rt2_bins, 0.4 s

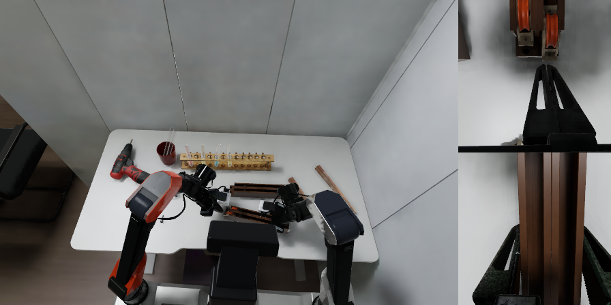R 276 -129 30, 8 49 -87, 99 -16 0, 42. L 297 56 46, -7 -57 -82, -99 14 -1, 0. Camera -92 4 1042, 56 3 -83, 8 -100 1

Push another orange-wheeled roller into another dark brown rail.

0 129 130 130 130 127 130 255 124 110 128 123 127 125 255
